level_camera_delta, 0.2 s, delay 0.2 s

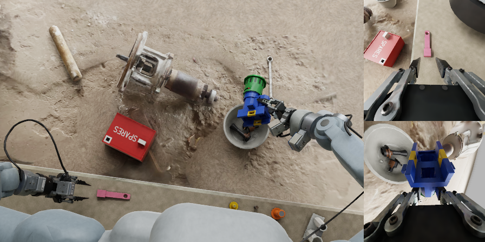R 273 1389 358, -55 68 49, -50 -74 46, 34. L -312 1396 60, 65 75 -8, -11 -1 -99, 39. Camera 1551, 0 98 21, 100 0 0

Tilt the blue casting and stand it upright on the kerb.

R486481515496476450466 L500500500500500500501
